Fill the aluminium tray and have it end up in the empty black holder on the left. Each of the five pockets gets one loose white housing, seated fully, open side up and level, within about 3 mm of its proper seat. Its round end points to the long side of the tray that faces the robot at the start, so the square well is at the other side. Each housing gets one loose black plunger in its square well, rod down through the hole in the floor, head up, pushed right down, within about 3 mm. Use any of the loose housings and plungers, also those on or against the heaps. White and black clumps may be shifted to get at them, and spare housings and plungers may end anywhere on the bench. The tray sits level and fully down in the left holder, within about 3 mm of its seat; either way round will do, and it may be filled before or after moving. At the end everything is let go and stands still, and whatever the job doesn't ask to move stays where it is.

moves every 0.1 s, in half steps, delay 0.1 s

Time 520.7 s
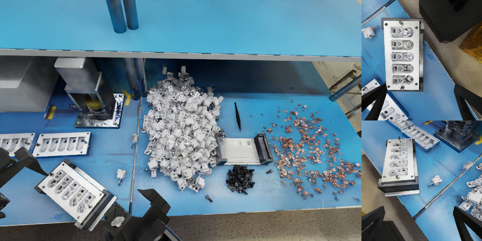C559 R474614254439562549562500578096e571598192 L422607261527595483447500415095e390520213

hold
hold
hold
hold
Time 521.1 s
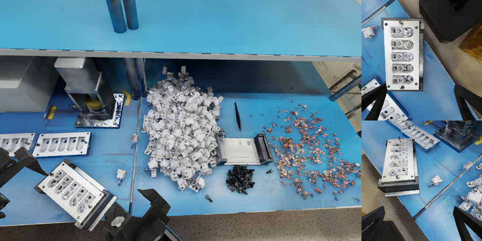C559 R474614254439562549562500578096e571598192 L422607261527595483447500415095e390520213

hold
hold
hold
hold
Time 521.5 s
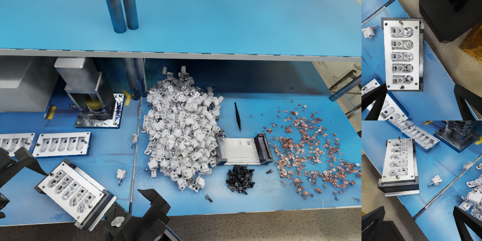C559 R474614254439562549562500578096e571598192 L422607261527595483447500415095e390520213

done
